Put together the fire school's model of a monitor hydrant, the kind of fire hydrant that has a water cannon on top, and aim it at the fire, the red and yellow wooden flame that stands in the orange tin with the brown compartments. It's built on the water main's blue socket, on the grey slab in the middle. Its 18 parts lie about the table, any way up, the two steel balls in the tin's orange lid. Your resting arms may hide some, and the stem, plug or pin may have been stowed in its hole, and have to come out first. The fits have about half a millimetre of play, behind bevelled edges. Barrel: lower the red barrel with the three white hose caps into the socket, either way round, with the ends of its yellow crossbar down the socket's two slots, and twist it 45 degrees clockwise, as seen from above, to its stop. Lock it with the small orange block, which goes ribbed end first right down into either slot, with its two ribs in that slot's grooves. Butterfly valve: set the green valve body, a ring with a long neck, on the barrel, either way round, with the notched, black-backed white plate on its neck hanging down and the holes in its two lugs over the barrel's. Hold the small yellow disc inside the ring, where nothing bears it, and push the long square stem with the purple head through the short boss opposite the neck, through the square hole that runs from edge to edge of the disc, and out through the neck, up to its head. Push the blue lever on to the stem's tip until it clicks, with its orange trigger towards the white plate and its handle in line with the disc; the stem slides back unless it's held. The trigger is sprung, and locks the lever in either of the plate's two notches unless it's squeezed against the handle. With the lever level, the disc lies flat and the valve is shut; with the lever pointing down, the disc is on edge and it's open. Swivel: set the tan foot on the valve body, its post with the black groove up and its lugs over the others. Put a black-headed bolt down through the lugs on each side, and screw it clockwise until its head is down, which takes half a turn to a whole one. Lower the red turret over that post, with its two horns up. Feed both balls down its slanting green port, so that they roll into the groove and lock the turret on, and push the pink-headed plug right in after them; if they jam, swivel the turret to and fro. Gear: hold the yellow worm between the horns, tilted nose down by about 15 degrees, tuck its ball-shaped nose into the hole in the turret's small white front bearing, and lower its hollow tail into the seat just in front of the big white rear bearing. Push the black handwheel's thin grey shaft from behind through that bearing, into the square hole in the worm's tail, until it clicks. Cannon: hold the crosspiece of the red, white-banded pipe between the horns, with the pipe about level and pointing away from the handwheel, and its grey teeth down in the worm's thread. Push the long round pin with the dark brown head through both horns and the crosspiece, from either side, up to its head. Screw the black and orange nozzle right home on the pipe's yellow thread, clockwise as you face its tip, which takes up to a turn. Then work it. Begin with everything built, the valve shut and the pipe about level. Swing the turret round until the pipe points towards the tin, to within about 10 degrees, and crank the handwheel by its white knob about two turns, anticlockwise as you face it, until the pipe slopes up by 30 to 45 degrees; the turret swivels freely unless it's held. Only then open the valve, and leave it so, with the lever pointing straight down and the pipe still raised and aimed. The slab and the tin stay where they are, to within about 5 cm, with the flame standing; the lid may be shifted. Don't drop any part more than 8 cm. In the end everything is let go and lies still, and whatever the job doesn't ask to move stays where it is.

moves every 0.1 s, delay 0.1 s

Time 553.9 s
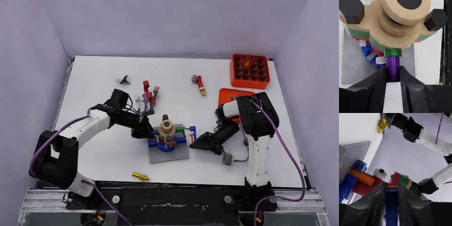C559 R525720339422523442508411455015 L487713351587550497514470405017

R494501498
R496501498
R498500499
R500501499501498497490
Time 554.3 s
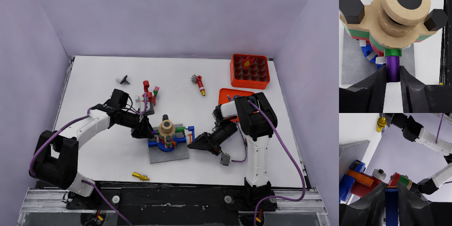C559 R523720339421522442509411454015 L487713351587550497514470406017

R500500499501498497490
R500500498501498497490
R501500498501497497490
R501500498501497498490
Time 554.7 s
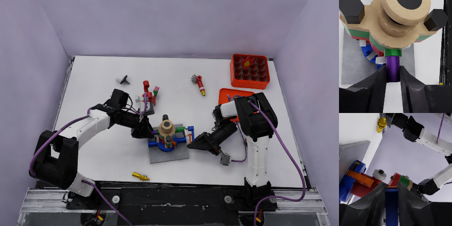C559 R523720339422523442508411455015 L487713351587550497514470406017

R502500498501497499490
R501500499501497499490
R501499500501497499490
R500499501501497499490
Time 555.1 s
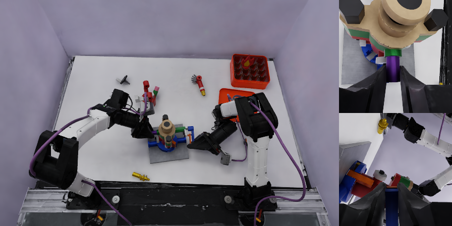C559 R523720339423524441507411454015 L487713351587550497514470406017

R500500500
hold
R500500499498499500490
hold
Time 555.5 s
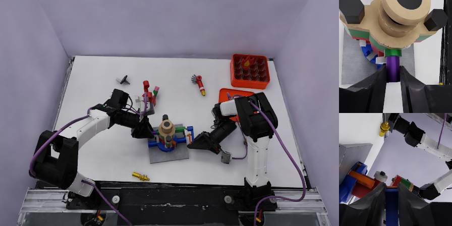C559 R523721339425527440507412452015 L487713351587550497514470406017

R500500498498498500490
R500499497497499500490
R500499497497498500490
R500498497497498500490
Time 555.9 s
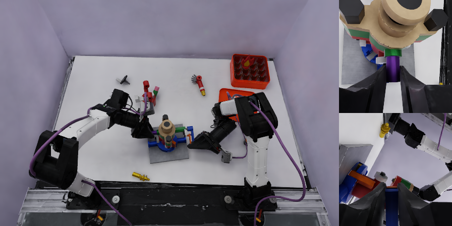C559 R523721339426528439507413452015 L487713351587550497514470406017

R500498497497498500490
R499497497497498500490
R499497498497498500490
R499498499497498500490
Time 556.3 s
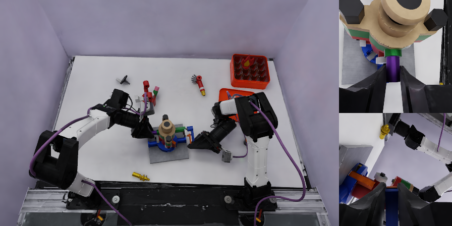C559 R524721339427528438506412452015 L487713351587549497513470405017

R498498499498498500490
R498499499498498501490
R497499500497499501490
R497500499497499501490
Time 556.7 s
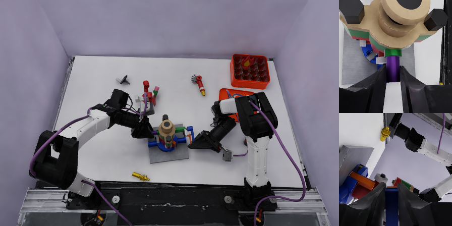C559 R524721339429530436506412452015 L487713351587549497513470405017

R497500498497499501490
R497500498497499501490
R498499498497499501490
R498499498497498501490
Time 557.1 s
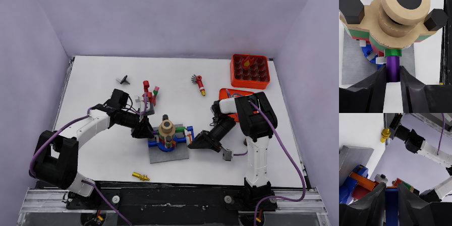C559 R524721339430531435506412452015 L487713351587549497513470405017

R497499498497498501490
R497499498497499502490
R497499498497500502490
R498499499497500502490
